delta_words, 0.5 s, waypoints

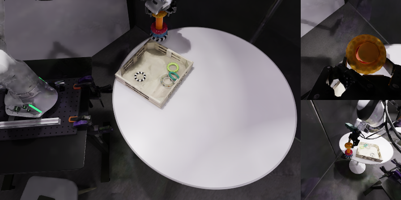R 45 660 827, -5 89 45, 100 2 8, 86. Camera 826, 0 89 45, 100 0 0

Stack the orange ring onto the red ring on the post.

R right 3 down 56 away 6 tipaway 3 tipright 1 close 19
